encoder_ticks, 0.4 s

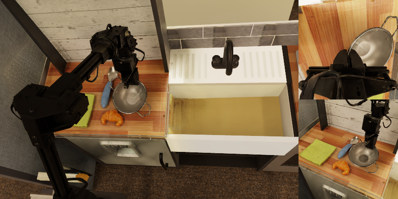R joints -11 28 1 -2 73 -92, 338 -73 64, -21 3 -98, -97 14 21, 6. Camera -2 -251 700, 40 18 -90, 7 -98 -17
1919,2367,2055,2031,2875,1004,6

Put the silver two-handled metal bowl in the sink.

1821,2325,2088,2046,2860,1090,0
